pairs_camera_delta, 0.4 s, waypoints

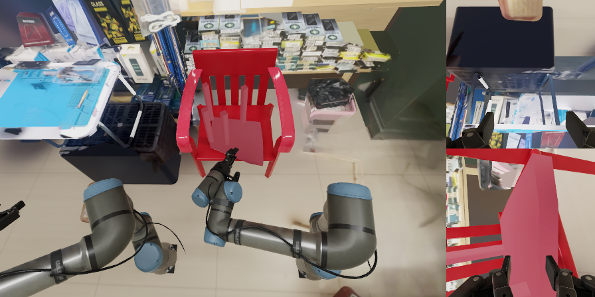R 58 25 998, 49 -53 69, -14 74 66, 48. L -715 182 692, 6 -48 88, -100 2 7, 88. Camera 1226, -6 -48 -88

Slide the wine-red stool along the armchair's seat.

R: position x=+0 y=-32 z=+17 rotation rx=+0.0 ry=+0.0 rz=-0.1 grip=-1
